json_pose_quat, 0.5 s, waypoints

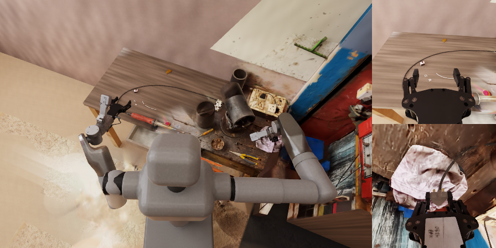R 375 -501 46, 22 -14 -97, 94 31 16, 35. L 465 325 198, 93 -28 -26, -28 -96 5, 70. Camera -172 -20 1197, 46 0 -89, 5 -100 2
{"right": {"position": [0.375, -0.501, 0.046], "rotation": [0.130, 0.587, 0.799, 0.007], "gripper": 0.035}, "left": {"position": [0.465, 0.325, 0.198], "rotation": [0.104, 0.787, -0.097, 0.601], "gripper": 0.070}}

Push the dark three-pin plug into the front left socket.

{"right": {"position": [0.376, -0.502, 0.046], "rotation": [0.132, 0.584, 0.801, 0.004], "gripper": 0.041}}
